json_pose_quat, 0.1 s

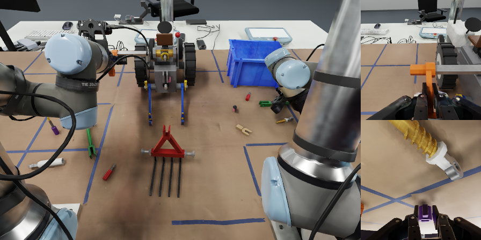R 348 -525 21, -44 -56 -70, 79 -62 -1, 27. L 519 189 212, 86 -1 -51, -1 -100 0, 11. Camera -127 -1 562, 71 -5 -70, -5 -100 1
{"right": {"position": [0.348, -0.525, 0.021], "rotation": [0.165, 0.828, 0.406, -0.349], "gripper": 0.027}, "left": {"position": [0.519, 0.189, 0.212], "rotation": [0.001, 0.869, -0.003, 0.495], "gripper": 0.011}}

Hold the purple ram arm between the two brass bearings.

{"right": {"position": [0.347, -0.527, 0.020], "rotation": [0.166, 0.828, 0.406, -0.350], "gripper": 0.000}, "left": {"rotation": [0.001, 0.868, -0.003, 0.496], "gripper": 0.000}}
